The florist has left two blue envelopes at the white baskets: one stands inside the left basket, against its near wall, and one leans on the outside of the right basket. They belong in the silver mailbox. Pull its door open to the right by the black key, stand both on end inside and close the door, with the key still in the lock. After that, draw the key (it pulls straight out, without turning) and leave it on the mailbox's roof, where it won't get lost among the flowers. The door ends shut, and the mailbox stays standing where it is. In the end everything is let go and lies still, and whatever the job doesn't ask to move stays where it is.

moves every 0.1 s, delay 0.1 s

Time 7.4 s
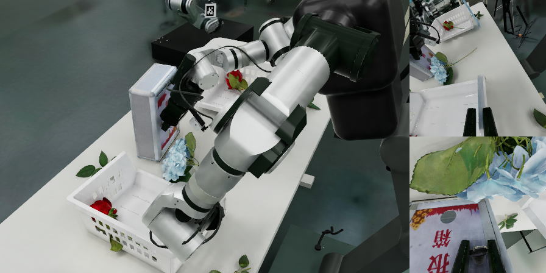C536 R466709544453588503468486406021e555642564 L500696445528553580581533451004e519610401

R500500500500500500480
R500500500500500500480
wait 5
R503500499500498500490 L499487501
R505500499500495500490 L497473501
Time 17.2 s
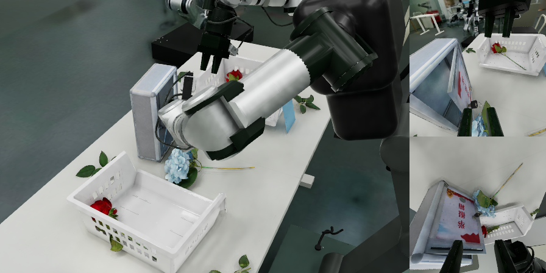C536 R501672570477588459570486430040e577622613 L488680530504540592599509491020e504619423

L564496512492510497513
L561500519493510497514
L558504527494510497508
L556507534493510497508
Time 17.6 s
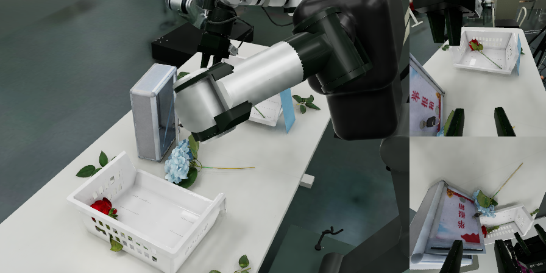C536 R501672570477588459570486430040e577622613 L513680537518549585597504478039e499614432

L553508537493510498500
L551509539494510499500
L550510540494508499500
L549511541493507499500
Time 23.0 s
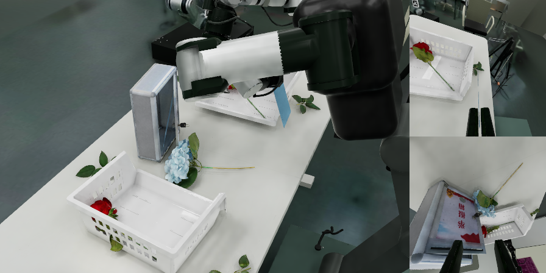C536 R501672570477588459570486430040e577622613 L551673558547548574588469465002e495613462

L455477454502489504500
L452480456503488506500e509483430
L449486456502487507500
L448489456501486507500
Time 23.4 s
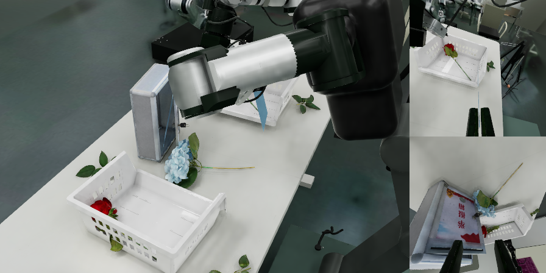C536 R501672570477588459570486430040e577622613 L532665540531548582595476478002e496606435

L449489456501486509500
L449488455500487509500
L450487455499488509500
L448486456499488510500
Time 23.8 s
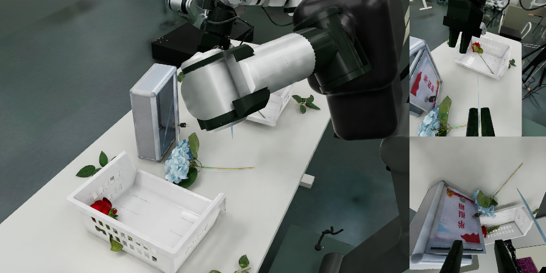C536 R501672570477588459570486430040e577622613 L508660519506551586599489499002e506595413

L446487461500489509500
L442489465501490508500
L439493475505493508500
L439497482508495507500
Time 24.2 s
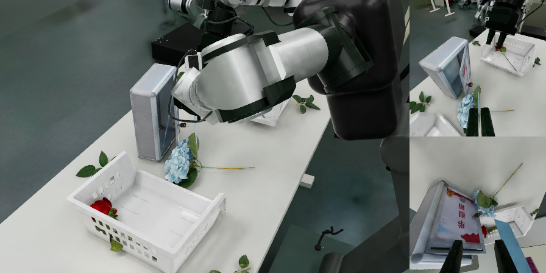C536 R501672570477588459570486430040e577622613 L488656506491549586599499511002e512587406

L454501491507497504500
L468502496505498502500
L486500500503500501500
L495499501
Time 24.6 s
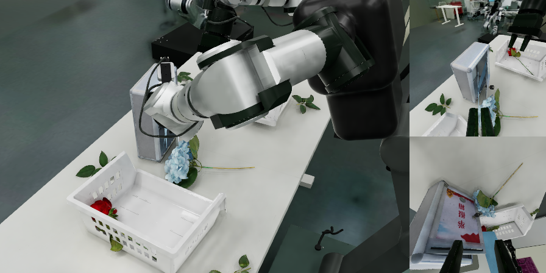C536 R501672570477588459570486430040e577622613 L471657502484542589599503516002e511590407

L501498503
L501498502
L501498502
L501498502
L500498502
L500498501
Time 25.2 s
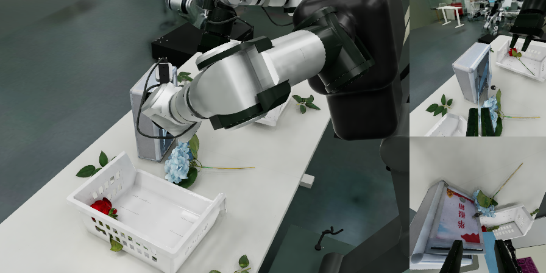C536 R501672570477588459570486430040e577622613 L471657502484541590599504516002e511590407

hold
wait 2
L500507508504501501500
L501514516508503501500
L501521521509504501500
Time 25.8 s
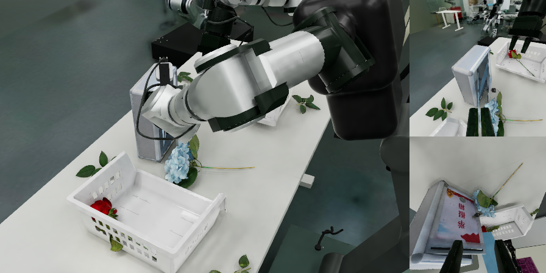C536 R501672570477588459570486430040e577622613 L471658505485537592599505514002e509594408

L499521521509503502500
L498521523510503502500
L498521523510502503500
L497523524509502504500
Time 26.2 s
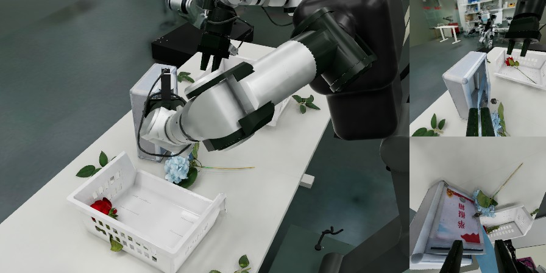C536 R501672570477588459570486430040e577622613 L471666514489524597599507509002e506608415

L497524524508502504500
L497523523506503504500
L497523522505502504500
L496521520502502503500
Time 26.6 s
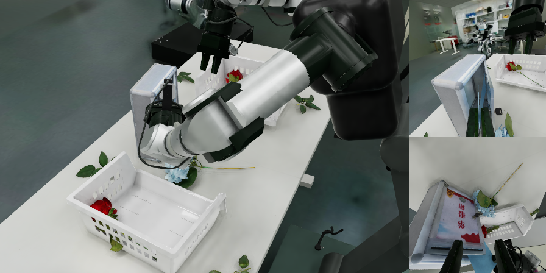C536 R501672570477588459570486430040e577622613 L470675523492512599599512507002e505623425

L497520519501502503500
L496518517499501503500
L498518516497500502500
L497516514496500502500
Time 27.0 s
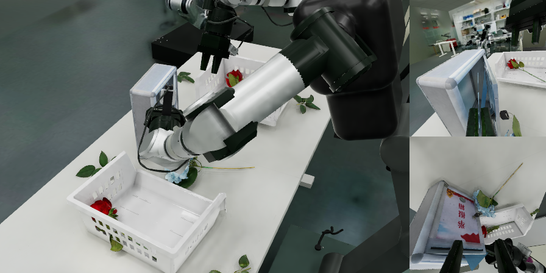C536 R501672570477588459570486430040e577622613 L468683531494512599599515504002e504630435

L497516513496500502500
L497514512495499502500
L498513512494499501500
L499511511494498501500
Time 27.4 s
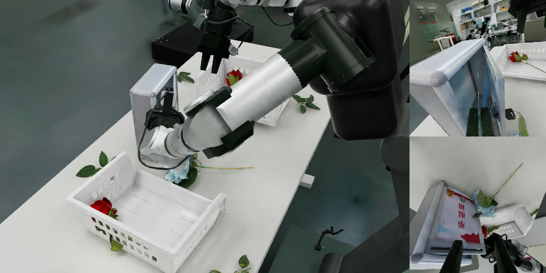C536 R501672570477588459570486430040e577622613 L467689535493518598598518504002e504632441

L499510510494498501500
L499509509495498500500
L498508509495497500500
L499508508494497499500
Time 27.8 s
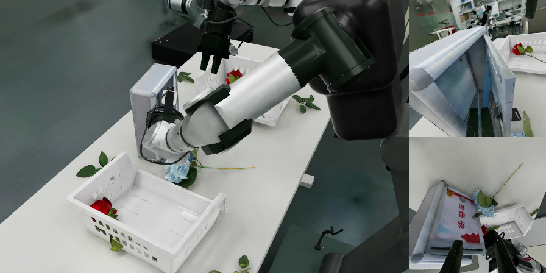C536 R501672570477588459570486430040e577622613 L467693539489526596598519506002e504632444

L499506508494498499500
L499503505497499499514
L500502502499499500508
hold
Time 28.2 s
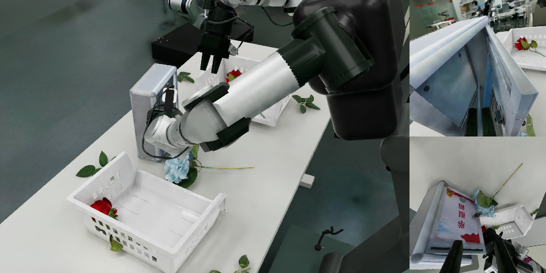C536 R501672570477588459570486430040e577622613 L466695542488532594598519507007e503632445

hold
hold
hold
hold
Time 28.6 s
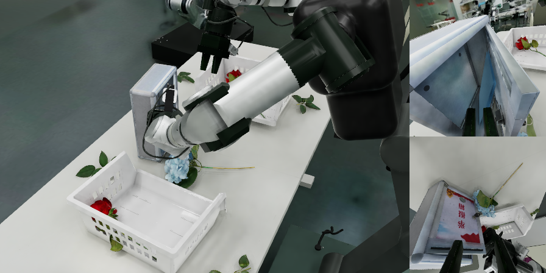C536 R501672570477588459570486430040e577623612 L466695542487532594598519507008e503632444

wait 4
R496508493500506500500 L502493493501501500500
R492515486500512500500 L503486487502501500500
R490526475500517500500 L500480480503501500500
R488532471500521500500 L502478478504501500500
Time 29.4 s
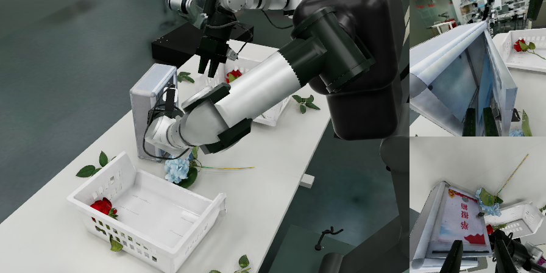C536 R498675567471588463560487421040e577625611 L467692539488530595598519506008e503630440

R488535466499522500500 L500478477499499496500
R487534466499523500500 L500479476494497493500
R487533466499522499500 L497482479488494490500
R488531467499520499500 L496488482484493487500
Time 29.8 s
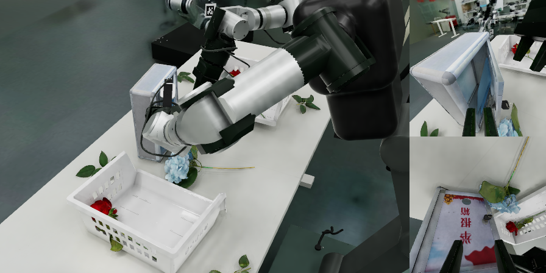C536 R491688556459588476529487405040e573635602 L468684529487535593599511509008e501620431

R492524475499515499500 L497490488488495491493
R496518481499510500500 L496492492491497495493
R498510491500505500500 L499497495495499497500
R501505495 L498496499
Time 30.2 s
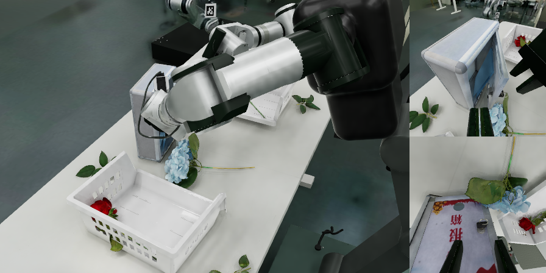C536 R488696547455588484509487401040e570642592 L467681525487551585599500515000e498608429

hold
hold
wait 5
R493509497
R486518496
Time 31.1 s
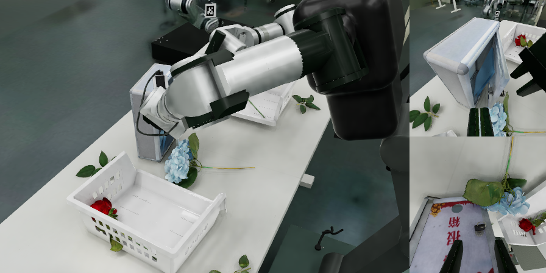C536 R487698547456588484509486401040e569643591 L467680525487552585599500515000e497606429

R483522495500500500493
R482522495500500500493
R486518495500500500492
R491514496
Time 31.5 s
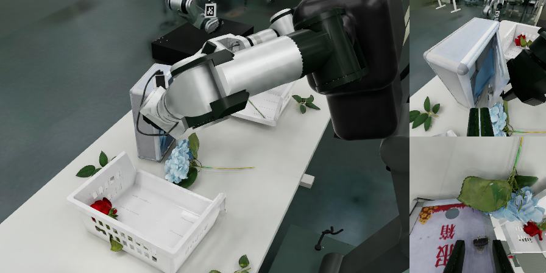C536 R481706545456588484509486401034e566644585 L467680525487552585599500515000e497606429

R496507498500500500468
R498502499500500500470
R498499500500500500480
R499499500500500500480
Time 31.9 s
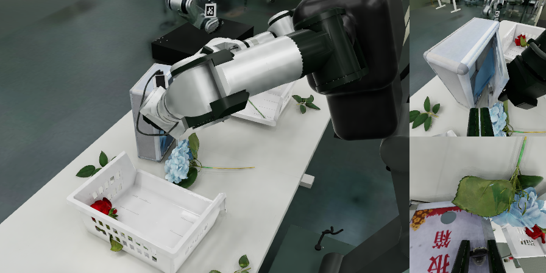C536 R480709544456588484508486401021e564644583 L467680525487552585599500515000e497606429

R499499500500500500480
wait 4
R494500499500505501490
R489500499500510501490
R486500498500512500490
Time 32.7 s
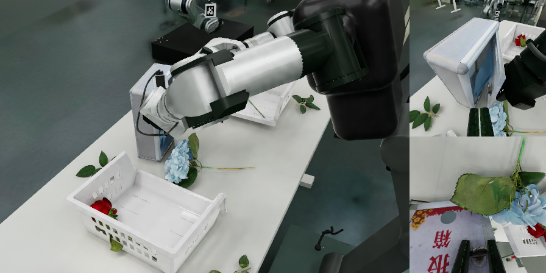C536 R478709544455588486504486401021e563644581 L467680525487552585599500515000e497606429

R485499498500512499490
R486499499500512500490
R486500499499511500490
R487500500499510500490
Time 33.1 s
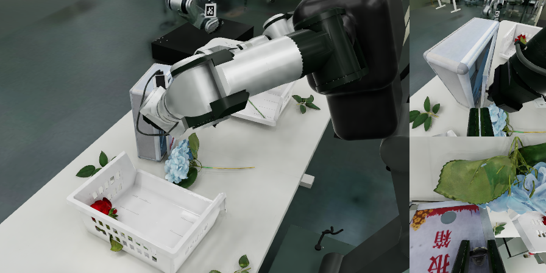C536 R472709544454588494487486402021e559644574 L467680525487552585599500515000e497606429

R488499500500510500490
R490499501500509500490
R490499501500508500490
R490500501500507500490
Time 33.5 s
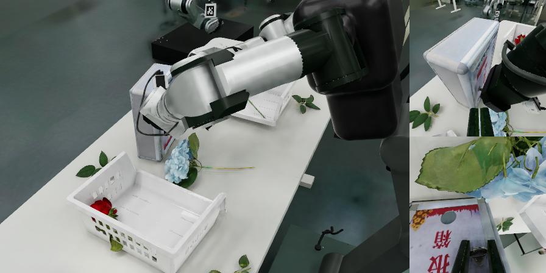C536 R468709544453588500474486405021e556642569 L467680525487552585599500515000e497606429

R491500501500507501490
R495500501500504501490
hold
hold
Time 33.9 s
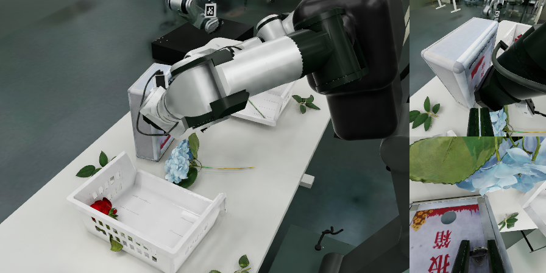C536 R465709544453588504467486407021e553640565 L467680525487552585599500515000e497606429

hold
L497499508504505500500
L494497517508510500500
L490497524509513501500
L489497527510515501500
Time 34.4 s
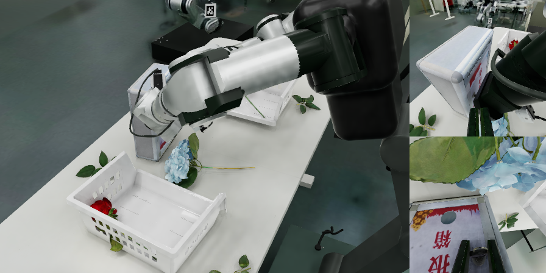C536 R465709544453588504467486407021e553640565 L465679529496545589600499505000e496608435

L490500522507510501500
L493503516502504501500
L497503511
L498502510
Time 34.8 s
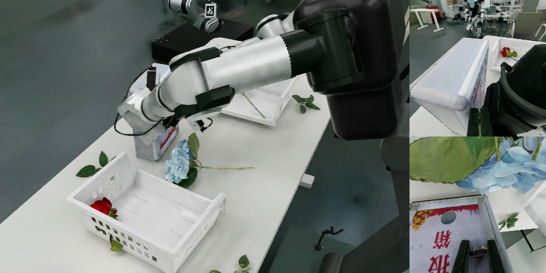C536 R465709545453588504467486407021e553641565 L462679537506538592600500494000e494613447

R503500498 L499502506
R507500497 L500501503
R514500494
R519501493
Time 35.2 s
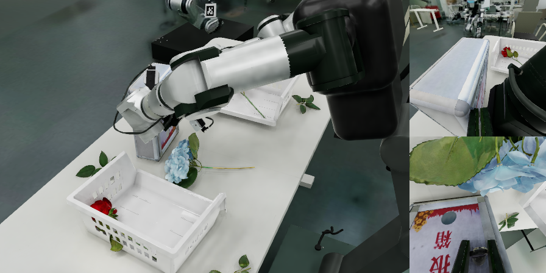C536 R467709544453588504466486407021e555642566 L461679538506538592600500494000e494614449

R521501491e519517500
R521502491e520518497
R515504494
R507503497
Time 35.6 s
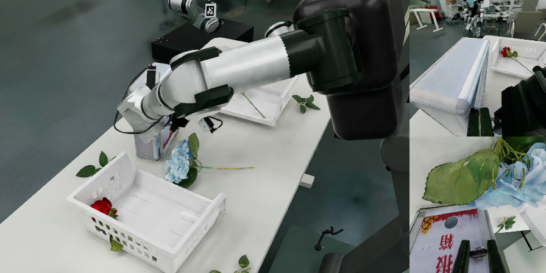C536 R473708542452588504467486406021e561647567 L462680539506538592600500493000e494614449

R502502499
R502502499
R502502499
R502502499
R502502500
R502501500
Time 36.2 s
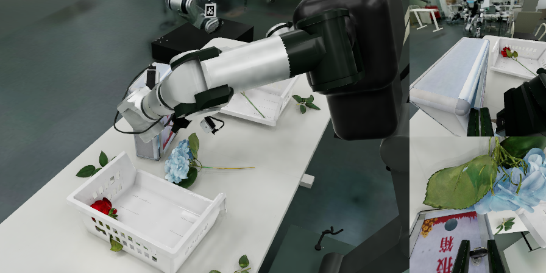C536 R474709541452588504467486407021e562648567 L462680539506538592600500493000e494614449

hold
hold
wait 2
R504489507 L502502494500498500500
R508478514 L504503488
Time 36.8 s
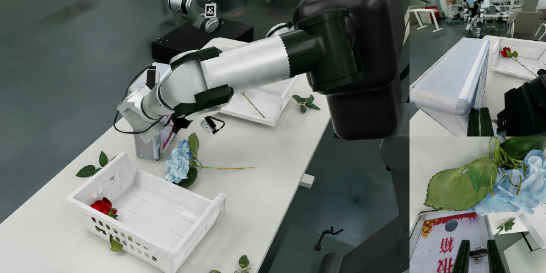C536 R475708542453588504467486407021e562648568 L462679539506538593600500494000e494614448

R509467521 L509509490500493500500
R510462524501499501490e512503517 L512513497500489500500
R508457525502497502490e511502516 L517515504500488499500
R508455525502497503490 L513514507500488499500
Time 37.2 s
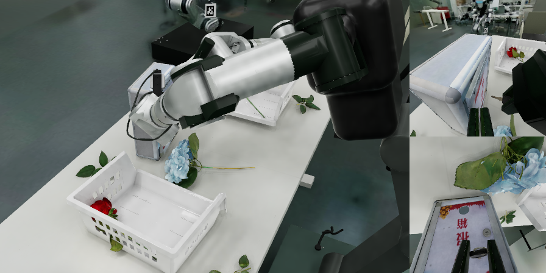C536 R479695549453588504469487406021e565648576 L465682537495537593600501505000e496617442

R506451526504495504490 L508512512500489498500
R505450526505494504490 L504511516500490499500
R503449525504494504490e499488520 L499507514501493499500
R503449525504494504490e498486519 L496505509501496499500
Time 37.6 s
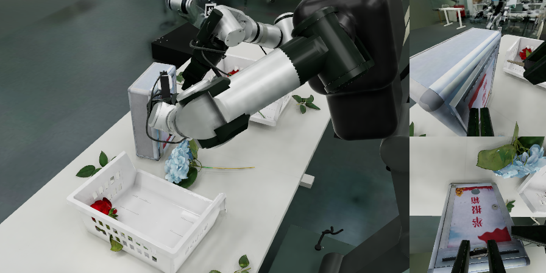C536 R482677559449586504477491403021e567645584 L467686543481537591598501520000e501625439

R502460520503496504490 L492504504
R500470515503498503490 L494503502
R500485507 L494501502
R499493503 L494500503
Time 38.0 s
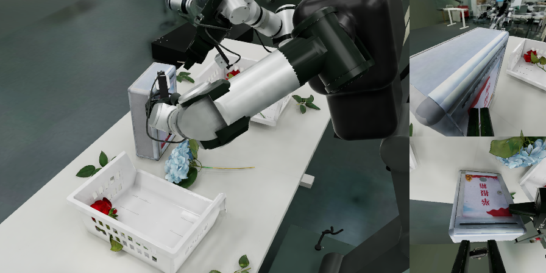C536 R484663565446584505482494402021e567641590 L464687545479537590597500523000e501628442

Re500494508 L497501502
Re500494508
R499498501
R499498500
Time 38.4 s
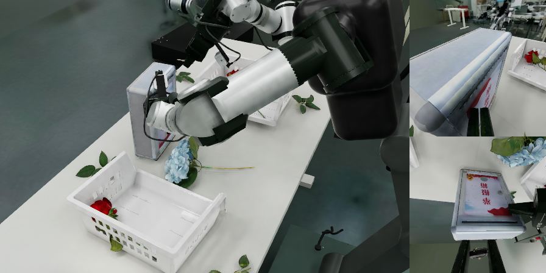C536 R484662566446584505482494402021e567640592 L463687546479537590597500523000e500627443

hold
hold
hold
hold
hold
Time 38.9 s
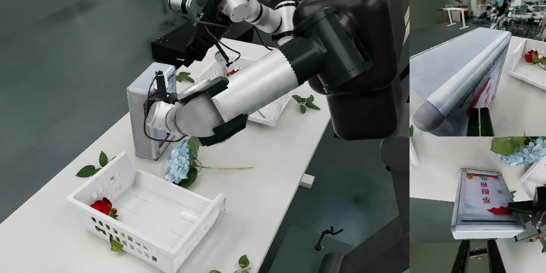C536 R483662566446584505482494402021e566639592 L463688546479537590597500523000e501627443

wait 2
R486501500 L504498488
R472502500 L507497477
R462502500 L506495465498502499514
R459502500 L505491461497504499509
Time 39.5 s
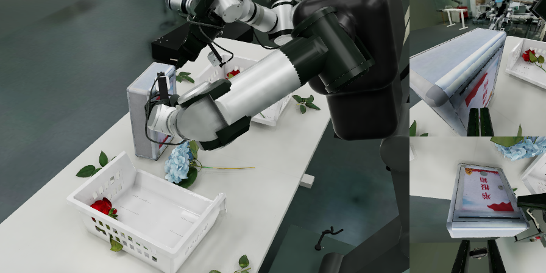C536 R476662566446584505482494402021e562637590 L465686540480537591598500521002e501625437

R458502500 L503485456496506500519
R458502499 L503482454496508500512
R469508498 L501482453496508500520
R480513497 L501482455496508500514
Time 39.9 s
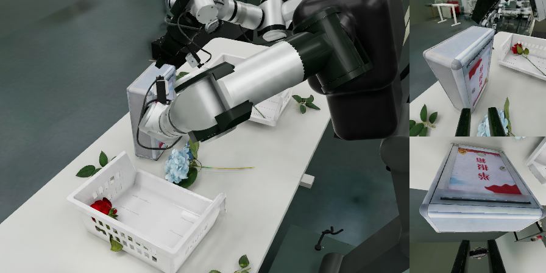C536 R460664567445584505482494402021e553631584 L467681522489541590599500512024e499611427

R491517497 L501486464496506500514
R497515497 L499489474497504500507
R500509498500499500514 L500494487
R501505499500499499512 L499498495
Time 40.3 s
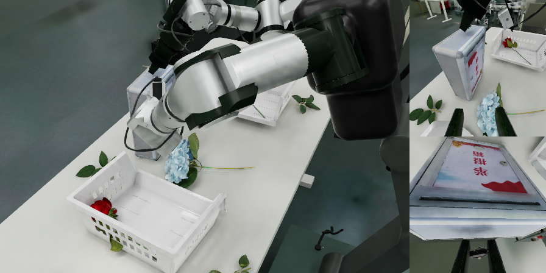C536 R456668566445583505482494402021e550630580 L467675510497545589600500504039e500601422

R501502499500500499511
hold
hold
hold
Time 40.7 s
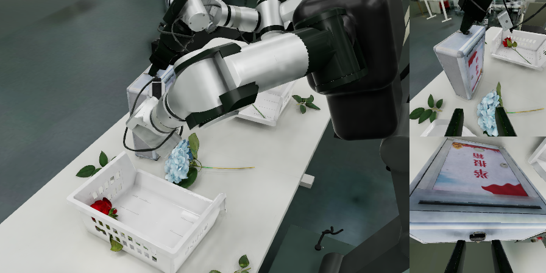C536 R456669566446584505482494402032e551630580 L467675509497545589600500504039e500600422

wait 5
R504491499
R508481498
R514476498501500505500
R520475500501501509500
R530483501502501512500
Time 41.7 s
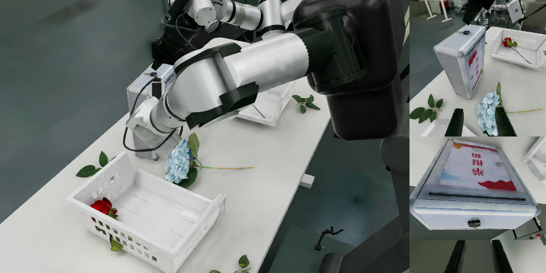C536 R460662564442582506482494402032e553632583 L467675509497545589600500504039e500600422

R535485502503501515500
R531492501502500512500
R524495500502500508500
R512498501501500504500
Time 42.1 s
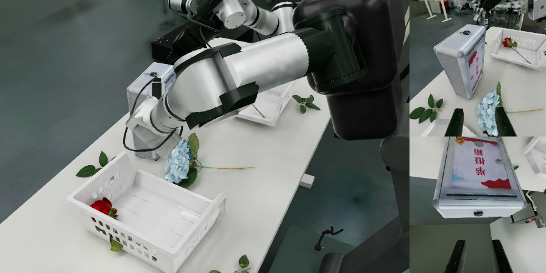C536 R471655564429570509482494402032e564640589 L467675509497545589600500504039e500600422

R505500500
hold
hold
hold
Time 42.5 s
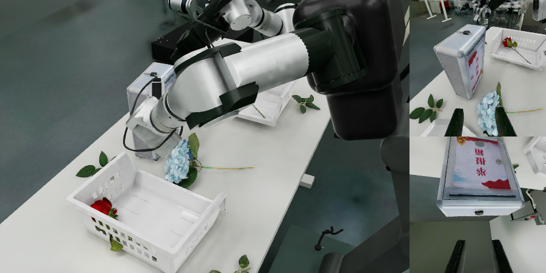C536 R473655564427568509482494402032e567641591 L467675509497545589600500504039e500600422

hold
hold
hold
hold
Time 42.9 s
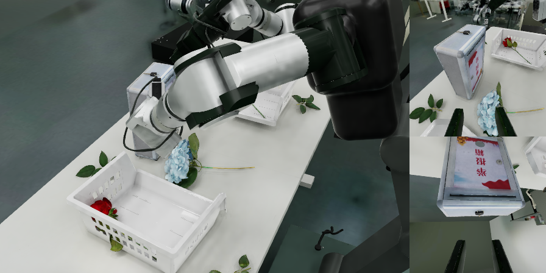C536 R474655564427568509482494402032e567641591 L467675509497545589600500504039e500600422

hold
hold
hold
hold
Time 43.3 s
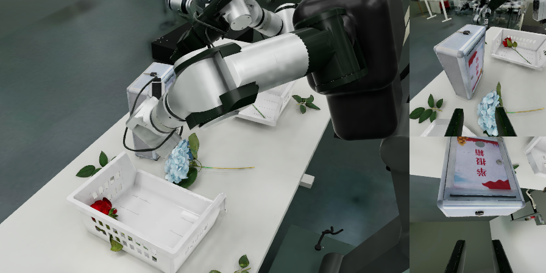C536 R474655564427568509482494402032e567641591 L467675509497545589600500504039e500600422

hold
hold
hold
hold
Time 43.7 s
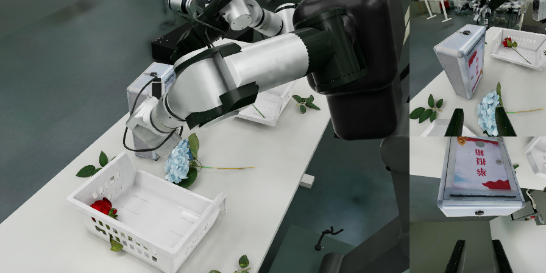C536 R474655564427568509482494402032e567641591 L467675509497545589600500504039e500600422

done
